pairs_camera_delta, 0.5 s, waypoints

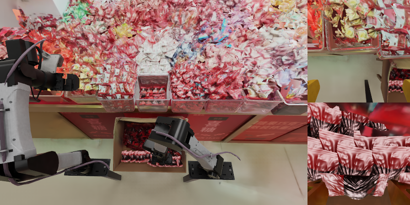R 49 361 947, 2 64 77, 100 3 -5, 63. L -365 -79 630, 1 -2 100, 100 3 -1, 94. Camera 835, -1 -49 -87

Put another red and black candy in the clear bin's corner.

R: position x=-2 y=-1 z=+1 rotation rx=+0.0 ry=-0.5 rz=+0.0 grip=-28 | L: position x=+0 y=+0 z=+0
